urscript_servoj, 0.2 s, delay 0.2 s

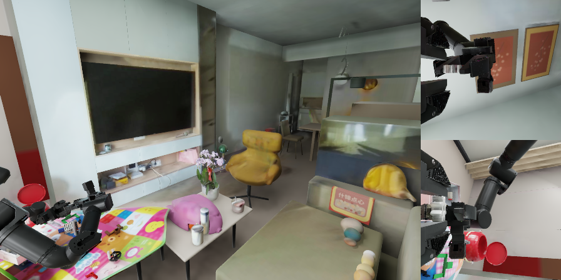R joints -32 -43 29 -113 -42 30 67, 373 -3 344, -20 95 -24, 98 18 -8, 35. L joints -24 38 -36 -80 112 63 -53, 369 33 322, 8 -87 49, -2 49 87, 28. Camera -243 -1218 1021, 89 39 -24, 41 -91 0
servoj([-0.5603, -0.7453, 0.5028, -1.9725, -0.7250, 0.5291, 1.1626]) # right
rq_move(146) # right
servoj([-0.4153, 0.6567, -0.6211, -1.3961, 1.9508, 1.1035, -0.9247]) # left
rq_move(168) # left

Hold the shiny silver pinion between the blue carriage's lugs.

rq_move(255) # right
servoj([-0.4192, 0.6300, -0.6222, -1.4199, 2.0039, 1.0852, -0.8407]) # left
rq_move(170) # left
